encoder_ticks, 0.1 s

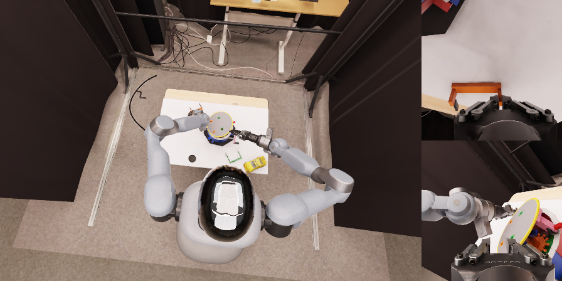R joints -11 33 -59 88 96 -4 -30, 469 -53 203, 33 89 -31, 57 -45 -68, 26. L joints -11 -73 96 -56 32 19 46, 660 235 24, 55 34 -77, -52 85 0, 7. Camera -1 42 1400, 31 2 -95, 10 -99 1
1918,2428,1376,3054,3136,2006,1701,26,1918,1217,3146,1410,2413,2259,2568,7

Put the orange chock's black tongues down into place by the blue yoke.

1912,2427,1375,3068,3105,2041,1723,26,1902,1227,3146,1384,2414,2261,2580,0
